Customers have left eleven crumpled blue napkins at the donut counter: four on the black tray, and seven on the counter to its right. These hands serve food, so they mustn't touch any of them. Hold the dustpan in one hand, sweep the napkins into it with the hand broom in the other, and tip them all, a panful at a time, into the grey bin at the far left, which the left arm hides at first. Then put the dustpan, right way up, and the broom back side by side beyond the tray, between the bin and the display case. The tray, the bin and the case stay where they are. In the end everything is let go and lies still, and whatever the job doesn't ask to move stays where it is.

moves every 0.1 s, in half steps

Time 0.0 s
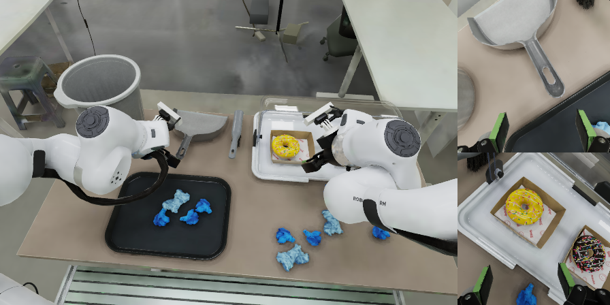C552 R564675384484583553581481555087e603569256 L454682389521587544581510443088e400569272

R490500503496504500500 L502498502
R480500505492508501500 L504496506500496500500
R457498511484514499500 L509490513498492498500
R445498516480520499500 L511488517498488498500
R435494521476522498494 L512488521498488498494
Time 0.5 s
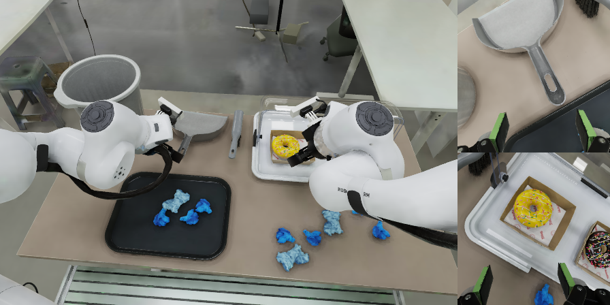C552 R556675385488589545587487548087e599569259 L456681392520587545585508447088e401569273

R437496521476522498494 L511490519500488498494
R435496521476522500493 L512494521498488498493
R433498519476524500500 L512498521498488498500
R437498519476524498495 L514502521498486498500
R435496521476522498500 L514504521500486498500
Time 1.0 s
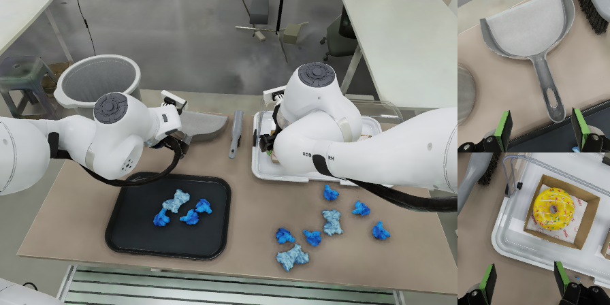C552 R537675389497597523596496528077e594572277 L459680397516587546591505458080e405570277

R433500519476522500495 L514502521498486498495
R433506519476522500500 L514502523498486498495
R433508519476522500500 L514502523498488498493
R433508519476524500500 L514502523500488498500
R435506517476522500495 L512502521498486498495
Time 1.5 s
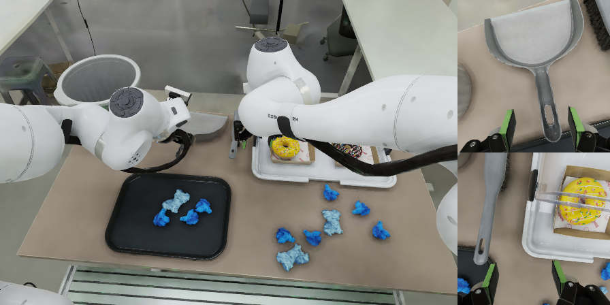C552 R520677393499600502600500508073e588580296 L463680402513588546595502470071e408570283

R441504514478518500495 L509502519498488500500
R459502513484514499500 L509502513500492500500
R469500510488512499500 L507502512500494500500
R472500506490510501500 L505502510500494498500
R472502506490508501500 L505500512
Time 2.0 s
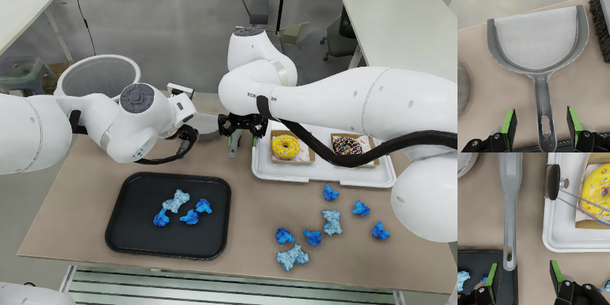C552 R510678395499599488600501496068e582590308 L464681405511588546597501476069e409571287

R478502508492508501500 L503500508500496500500
R482500507492506501500 L504500506
R486498503494504500500 L504500504500496500500
R486500503496504498500 L502500506
R486502503496504498500 L502500506500498500500
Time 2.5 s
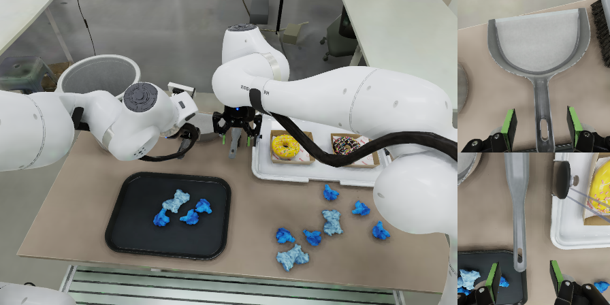C552 R507679396498599483600500491068e579595313 L465681406510588546598500479069e409571288

R484502505496504500500 L502500506498496500500
R488500507496504500500 L502500504
R494498502 L502500504
hold
hold
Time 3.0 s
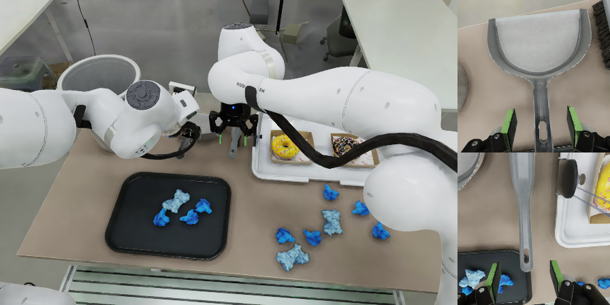C552 R504679397498598481599500489068e577599315 L466681407509589545598500481069e410571290

hold
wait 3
R500510504496500500494 L500508504500500500495
R503518508494500500494 L500518506500500500495
R501534516490500503486 L503534512502500500486
R499536518490500503491 L503538514502500500490
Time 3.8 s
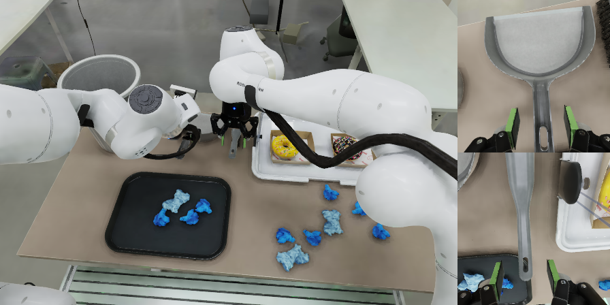C552 R505684399497597476599500488057e576603318 L466686409509588546598500481057e410572293

R501532516490500501492 L503534514500500500492
R501522512492500501500 L503524512
R499516510494498500500 L503516508
R499514508496498502500 L500516504
R500510506 L500510504
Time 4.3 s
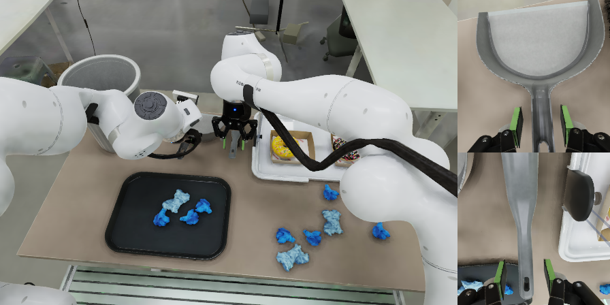C552 R505689401497595470599500489053e574611323 L466692411509589546598500481053e410574300

R500510504498500500495 L502508504502500500496
R500510506498500500495 L502510504
R501516508 L502514504
R500512506 L500512504
R500506504 L502504504
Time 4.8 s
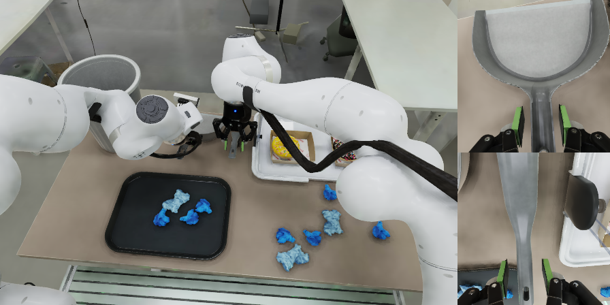C552 R505692402497595469599500489048e574614324 L466695412509588546598500481049e410575303

R498502502 L502502502
R500504504500500500460 L500500500500500498460
R500504504500500500460 L500502500500500500460
R500504502500500500460 L500500500500500500460
R500500500500500500464 L500500500500500500463
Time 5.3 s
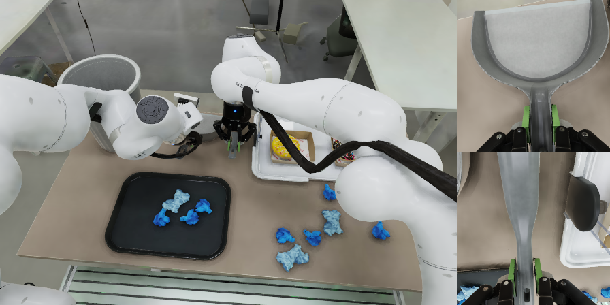C552 R505692402497595469599500489023e574614325 L467695412509588546598500481028e410575303

R500500500500500500474 L500500500500500500472
R500500502500500500479 L500500500500500500473
R500500502500500500479 L500500500500500500473
R500500500500500500479 L500500500500500500473
hold
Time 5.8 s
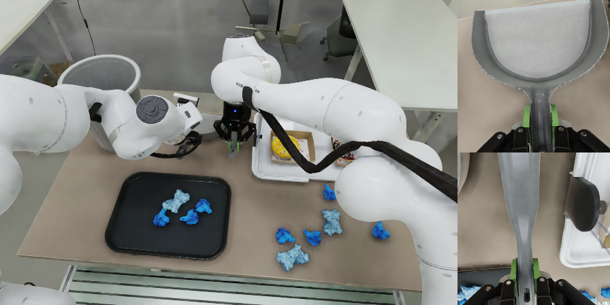C552 R505692402497595469599500489021e574614324 L466695412509588546598500481027e410575302

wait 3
R502490498 L498490496
R502480494 L496480494
R502454478 L485452481498504500490
R501436462 L474432470498508502490
R498452446 L457448459498520502490
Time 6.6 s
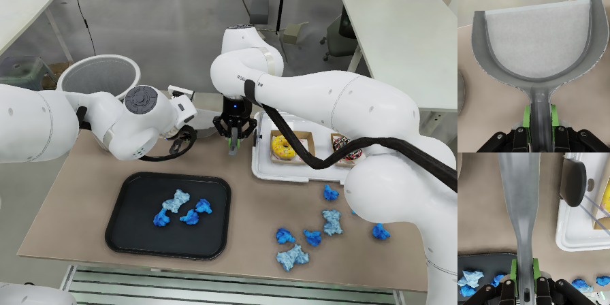C552 R505682397497595470599499489021e575607321 L463685408510589545597501476027e409572292

R494482438 L453480455498528502490
R489508435 L447502458496532500490
R489504435 L445494460498534502490
R493496434 L449488458498534502490
R493500434500500502490 L449492456496532502490
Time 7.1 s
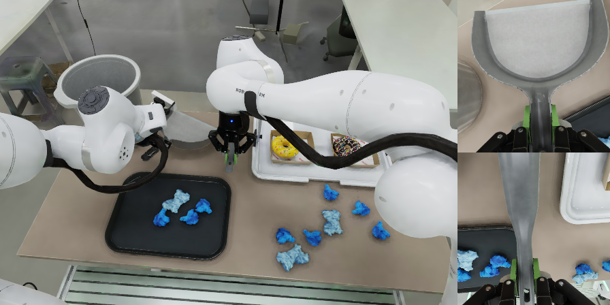C552 R503681380497595469599499489021e579593310 L449683397520590538585503448027e404570277

R491502434 L445494458496532502490
R491502434 L447490458498534502490
R491498434 L447490458498534502490
R491500434500500500490 L447494458496532502490
R489500435 L447494460496532502490
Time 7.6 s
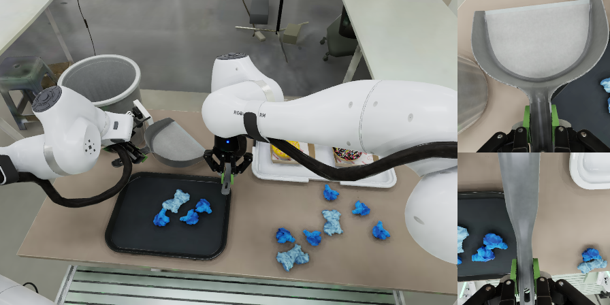C552 R500682365497595469600499490021e581585301 L436682387527592529568503427027e395570267

R489500435 L447492460498534502490
R491500436 L445492458498534502490
R491500436 L445492456498532504490
R489498437 L443492458496532504490
R489498435500500502490 L443492458496534504490
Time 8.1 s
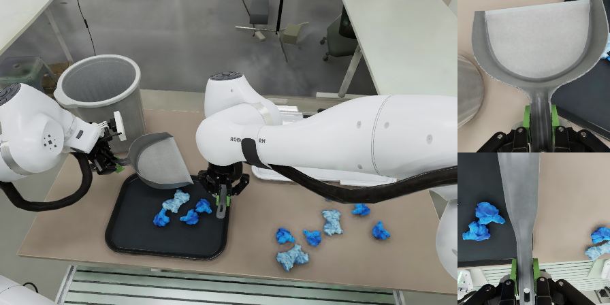C552 R497681348498595469600499490021e583579291 L421680377532593518542503409027e387572257

R491498434 L441492460496534504490
R491500434 L443492460498532504490
R491500436 L445492458498532504490
R492500442500500500490 L447492462498528502490
R495500462 L464494477498518502490
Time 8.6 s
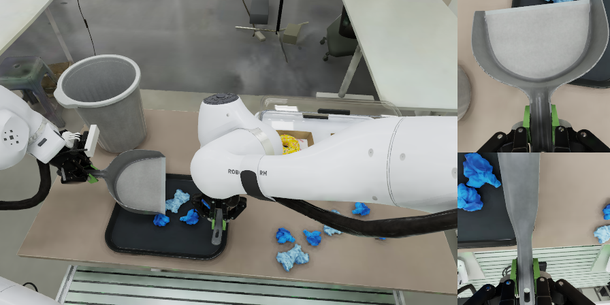C552 R495681330498595469600499491021e584575281 L406678366534594505511502401027e383575249

R494500470 L473496482498516502490
R494500474 L475498482498516504490
R494498470 L471496482498514502490
R496498476 L477494484500510502490
R499498482 L483496487500508502490
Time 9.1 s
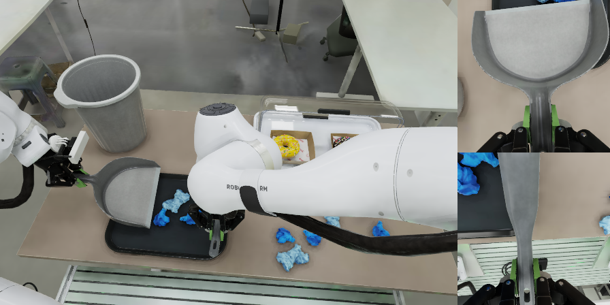C552 R494681324498595469600499491021e585573277 L401678362533595501499501400027e382576248

R497500490 L489498493
R497498490 L489500493498504502490
R497498488 L487498491498506502490
R497498484 L483498491498508502490
R497500484 L483498491500508502490
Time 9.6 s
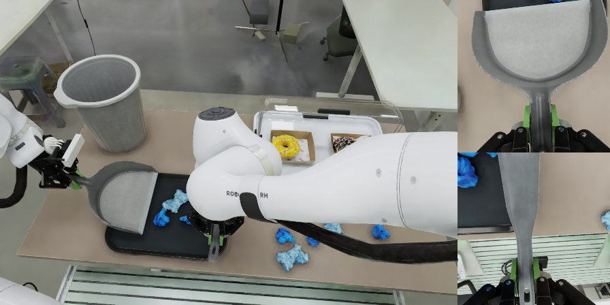C552 R494681321498595469600499491021e585573276 L398678360532595498494500400027e381576247

R497500490 L489498493
R498500496 L494498496
L496498496
L496500498
hold
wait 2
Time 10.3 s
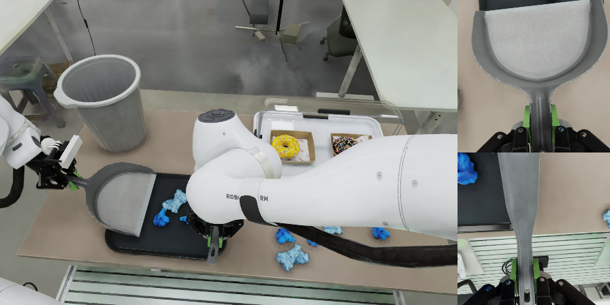C552 R493681320497595469600500491021e585573275 L397677359531595498492500400027e381576247

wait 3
R502508502 L504508498
R502516504 L506518498
R501528508 L508532499
R497536512 L510542501500500498490
R485532511 L508538503
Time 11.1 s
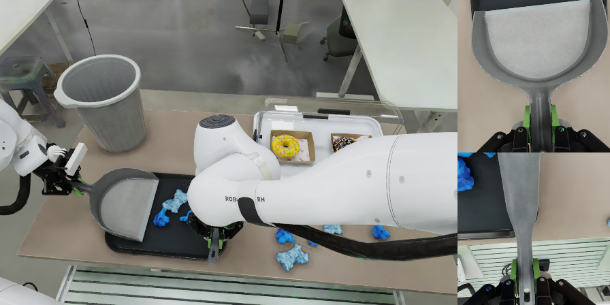C552 R493687321497595469600500490021e584574278 L399684358531595497492500400027e381576248

R471524508 L506526506
R446512506 L502512506
R432510507 L502506504
R434510509 L500506502
R437506511 L502506502
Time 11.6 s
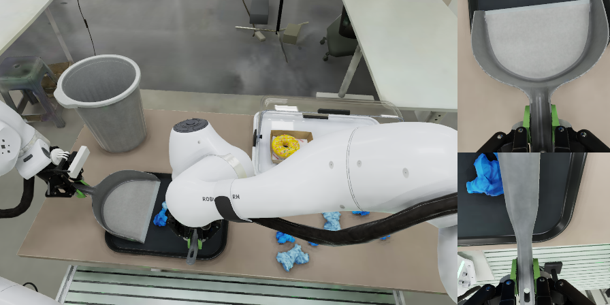C552 R480690322497595469600500491021e577579287 L399686358532595497492500400027e381575250

R434502509 L502504502
R430500509 L502504504
R432502509 L500502504
R433502511 L500502504
R432502509
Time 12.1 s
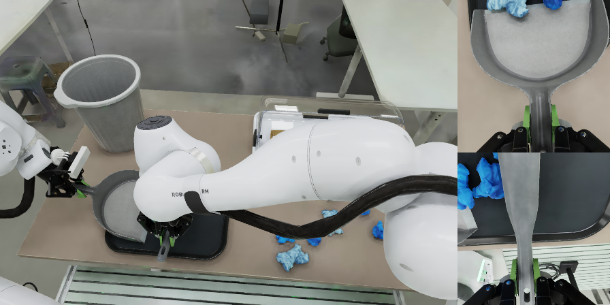C552 R460690323497595469600500491021e567589296 L399687358532595497492500400027e381575251

R432502509500498500490
R431500511500498502490
R441498510
R451498510503500508490
R457496509503500514490
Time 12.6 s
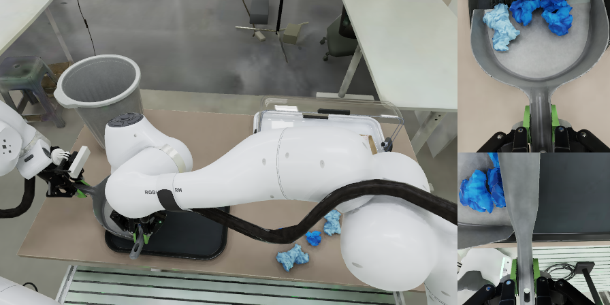C552 R444689325492595470599506491021e558598300 L399687359532595497492500400027e381575251

R468496506501500514490
R480496499501498510490
R490484503 L500498500500500496490
R498470500 L498498500500500494490
R506446500 L490488499499500484490
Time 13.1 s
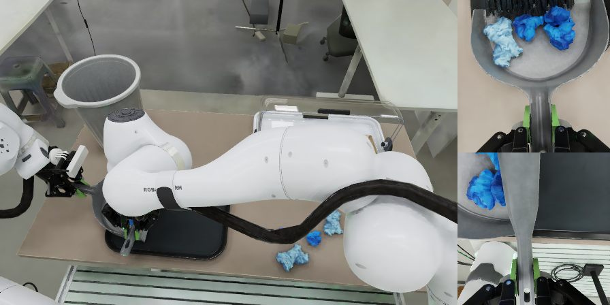C552 R440684325486595471599512492021e558597299 L399687359535594497492500400027e380575251

R508434499 L484480499498500476490
R506446502 L484480501498500478490
R514450501 L488486501497502484490
R524450498 L494488500497502486490
R530442498 L488488501499500488490
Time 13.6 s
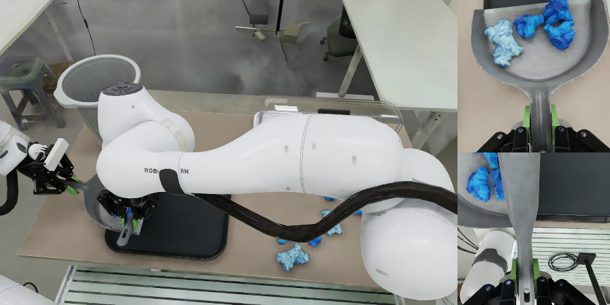C552 R444668325486595471599512492021e562592296 L395683359550587496492500400027e377575253

R540452495 L490488499499500488490
R542472497 L494490498499500490490
R542480497 L494490500499500490490
R532480498 L494492500499500492490
R522488496 L498494500
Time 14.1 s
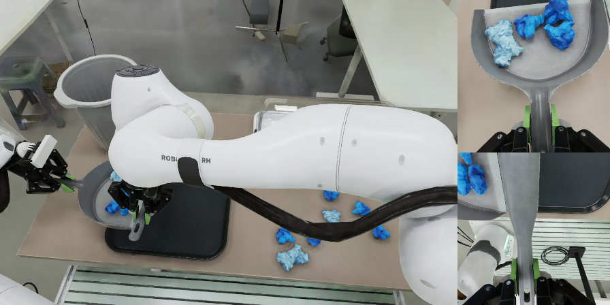C552 R453659324486595471599512492021e569584291 L393681359556583496493500400027e376576254

R520492499 L498496500500502496490
R518494499 L500496498
R516492499 L498498498
R514492499 L498496498500500496490
R514494499 L498496498
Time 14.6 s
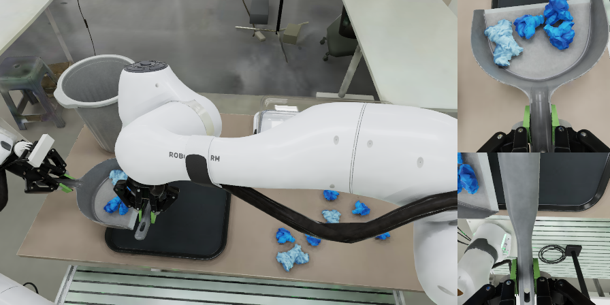C552 R456657324486595471599512492021e572582289 L392680359558581496492500400027e376576255

R516494499 L498496500
R512496499
R508498499
R504500502
hold
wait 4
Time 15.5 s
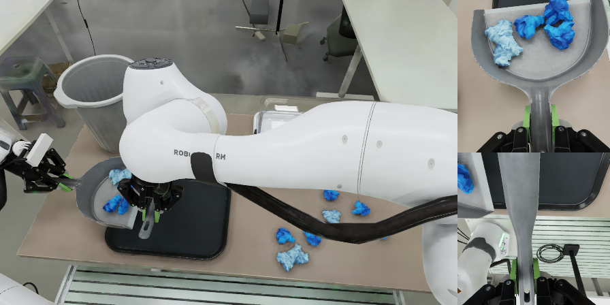C552 R458656324486595471599512492021e573581288 L392680359559581495492500400027e375576255

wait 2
R506502500 L498490496500498498490
R512502499 L496478494500494500490
R526504496 L491454489498488502490
R534504496 L489438481498484504490
R536506495 L486438479498484504490
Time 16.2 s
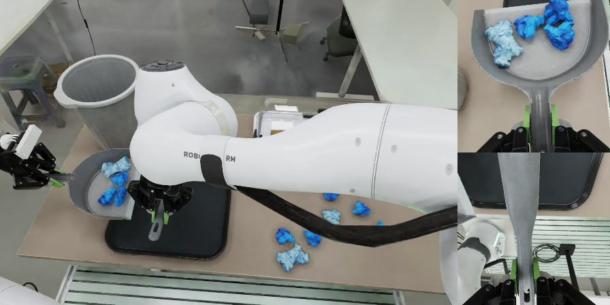C552 R464657323487595470599512492021e577578284 L390669357559581501502500400027e377578245

R534506496500498500490 L485440481498484504490
R536506495 L489442483498484504490
R538506497 L489436483498484504490
R538504497 L486436479498482504490
R536506495500500498490 L485438483498482504490
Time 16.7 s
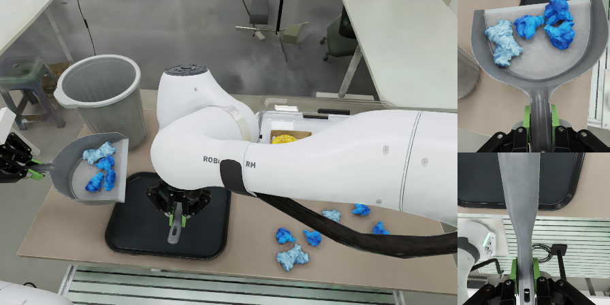C552 R474658322487595470599511493021e582575278 L386652353556583509518499402027e381584231

R536508495 L487438485498484504490
R536506497 L487438483498484504490
R538504497500498500490 L487436483498482504490
R536504495 L487438481498482504490
R540506495 L487436485496480504490
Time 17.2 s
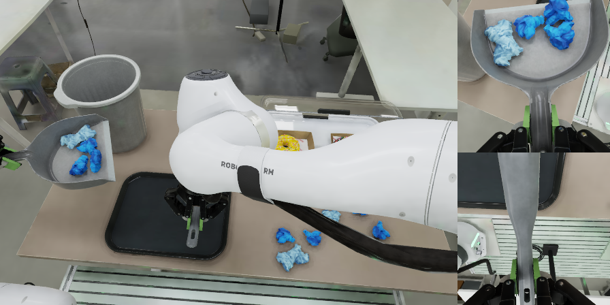C552 R484660321489595469599510494021e586572272 L383635348551584517534498406027e386588224

R544506497 L485434491496478504490
R536504497 L488446497498484504490
R530506496502498500490 L489468521498482502490
R532506496 L489486545498476502490
R538506497 L489492567498474506490
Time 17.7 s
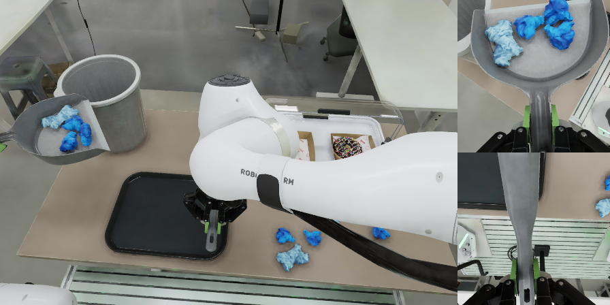C552 R492661320490595470599509495021e590570266 L380625351545586524551497414027e390587224

R538504497 L489494571498474506490
R536506495500498500490 L487494573498474504490
R536506497 L485496571498474504490
R536504497 L487494571498474506490
R538502495 L489494569498472506490
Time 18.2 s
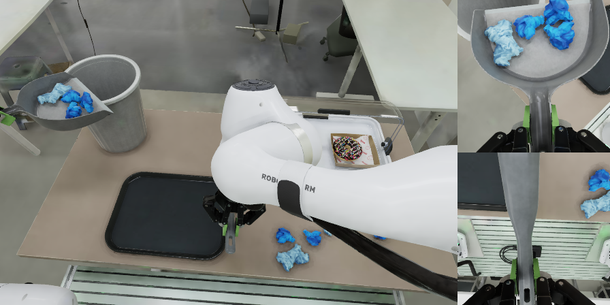C552 R503663319490595470600509496021e594569259 L376624371533589533572499431027e392579237

R540504493500498500490 L489486569495476508490
R542504495 L489480569491480511490
R536504497 L490478557489484511490
R532504498500500500490 L497468538483494515490
R534504496 L502452526475502520490
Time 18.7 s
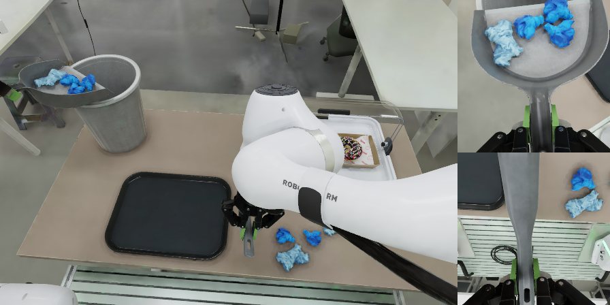C552 R513664318491595470600508497021e598569253 L375618385519595526580500440027e395572254

R538504495500498498490 L508440533470504524490
R538502495 L511446543470504524490
R536504495 L511454541472504522490
R538504497 L511452537472506522490
R540504497 L511456539474508522490
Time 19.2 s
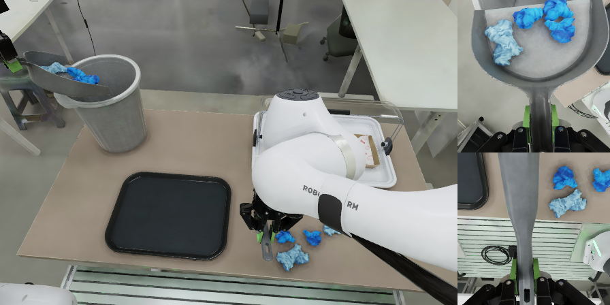C552 R522666316492595469600507497021e601570248 L378606393501600502577500436027e397570279

R538504497500498500490 L509460545476510522490
R538504495 L507466542479510520490
R538504497502498498490 L507468538481510517490
R538504497 L506478528487508513490
R538504497 L503484520491506509490
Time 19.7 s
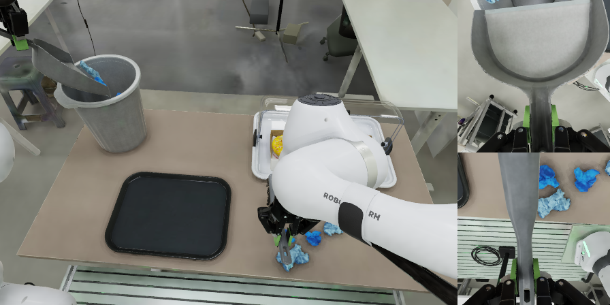C552 R533667315493595470600507499021e604571241 L381599403484597483571500430027e400577308

R538504497 L500492506
R538504497500498500490 L498494500
R538504495 L509498491502502500490
R540504497500498498490 L521500484504504498490
R540502497 L542500471504508494490
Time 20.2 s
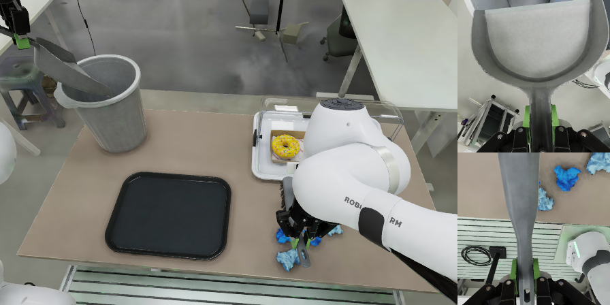C552 R542669314494595469600506499021e606572237 L384597402484597483569499428027e401577308

R538502497 L553500462504510494490
R538504497 L553500460506510494490
R538504495500498500490 L553502462506510494490
R538504495 L553502460505508492490
R538504497502498498490 L553502462503508492490
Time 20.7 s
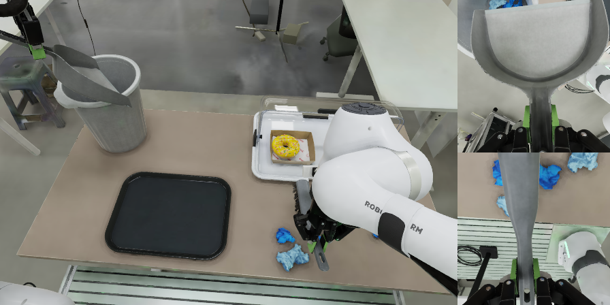C552 R551670313495595469600506500021e609573232 L398596391490599488562497422027e401571291

R540504497 L555502462506510494490
R538504495 L553502462506510494490
R538504497 L555502462506510494490
R540504497500498500490 L551508460503510492490
R542504497 L553514462503510492490
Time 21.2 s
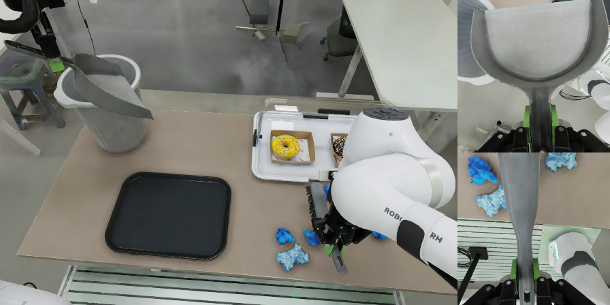C552 R562672312496595469600505501021e611576226 L414596379496600492553495415027e400569276

R538502497500498498490 L548518466504508494490
R538504497 L544530471506506494490
R536504497 L540546473506506494490
R540504497 L538554473504506494490
R538502495500498500490 L538552473504508496490
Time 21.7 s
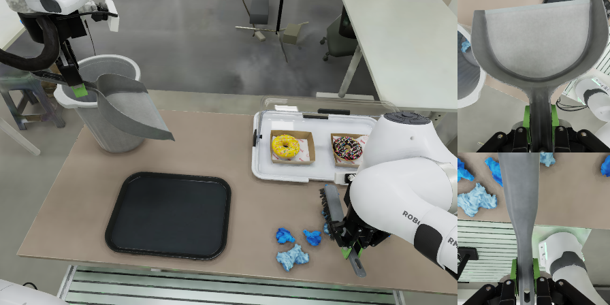C552 R572673311497595469600504502021e612578222 L425606370502600495546495412027e398570263

R538502495 L540550473504508494490
R538504497502498498490 L540552473504508494490
R540504497 L538552473506506494490
R540504497 L538550473506506496490
R540504497500498500490 L540550471504506494490
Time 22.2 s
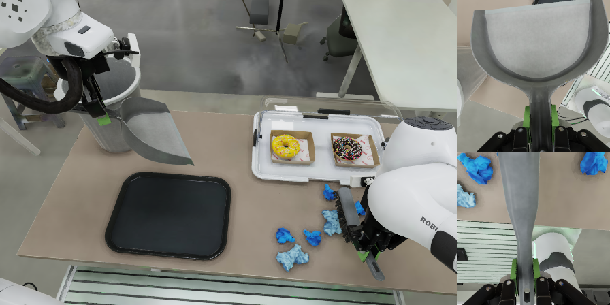C552 R581674310498595470600503503021e612580218 L434617363506600497540495409027e395572254

R538504497 L540550471504506494490
R538504495 L538552475504508494490
R540504497 L540552473506508496490
R540504497500498500490 L540550473506506494490
R538504497 L540550471504506494490
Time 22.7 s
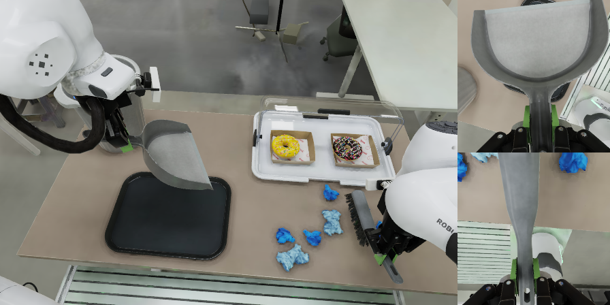C552 R592676308499595469600503504021e612582215 L446632354511599499533495406027e392575245

R538502497500498498490 L538550471504508494490
R540504497 L540550473504508494490
R538504495 L540550473504506494490
R538504495500498500490 L538550471504506494490
R540504497 L540548473506508494490
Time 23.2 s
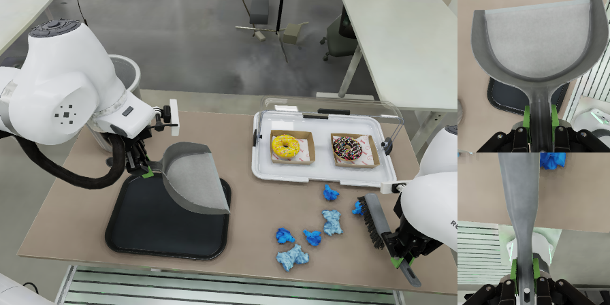C552 R602677307500595469600502505021e611583212 L456644346516599500526496404027e388577241

R540504497 L540550471506508494490
R540504497502498498490 L540550471504508494490
R538504497 L540550473504506494490
R538504497 L540548473504506494490
R540506499 L540548471504508494490
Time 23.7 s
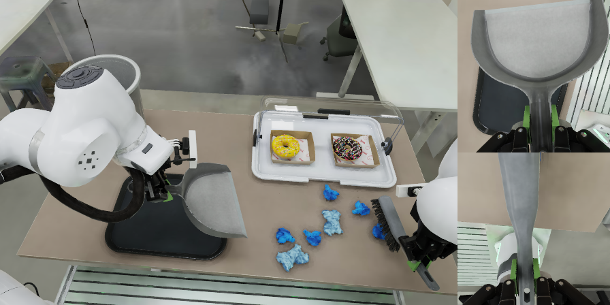C552 R610679306501595469600501506021e609584211 L466656339521598501520497402027e386579239

R540506499500498500490 L540548471504508494490
R540506497 L540550473505508492490
R538506499 L540550473506506494490
R536504499500498498490 L536546475504506494490
R530504500 L533536480502506496490
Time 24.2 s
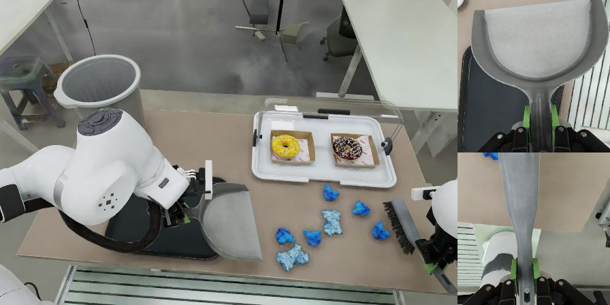C552 R621680305502595469600500507021e607584211 L476669331526596502513499401027e383578240

R524504500 L527530484502504496490
R520504503 L521524488502504496490
R518502503 L517520491
R514502501 L514516493502502498490
R510500501 L510510495
